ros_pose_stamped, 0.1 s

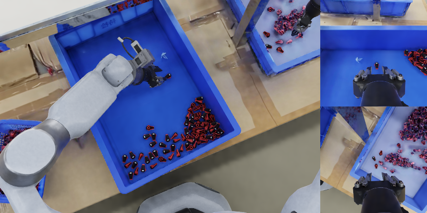R 501 -586 168, 0 0 -100, 53 -85 0, 36. L 563 -139 51, 8 -54 -84, -99 -14 -1, 36. Camera 195 26 1132, 24 -10 -97, -38 -92 0
right_pose: {position: {x: 0.5008, y: -0.5862, z: 0.1676}, orientation: {x: -0.961, y: -0.277, z: -0.001, w: 0.002}}
right_gripper: {position: 0.0359}
left_pose: {position: {x: 0.5635, y: -0.1386, z: 0.0514}, orientation: {x: 0.722, y: -0.630, z: 0.217, w: 0.185}}
left_gripper: {position: 0.0361}

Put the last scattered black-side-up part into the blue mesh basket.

right_pose: {position: {x: 0.5008, y: -0.5862, z: 0.1678}, orientation: {x: -0.961, y: -0.277, z: -0.002, w: 0.002}}
right_gripper: {position: 0.0368}
left_pose: {position: {x: 0.5621, y: -0.1383, z: 0.0490}, orientation: {x: 0.723, y: -0.629, z: 0.216, w: 0.186}}
left_gripper: {position: 0.0375}
